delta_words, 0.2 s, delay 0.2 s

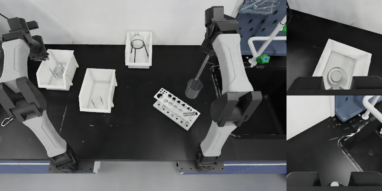R 292 582 558, 37 77 53, 82 0 -57, 12. L -483 651 603, -15 78 61, 95 -4 29, 13. Camera 827, 0 86 52, 100 0 0

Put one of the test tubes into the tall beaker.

R down 11 away 1 tipaway 2 tipright 1 close 12 L right 0 open 1
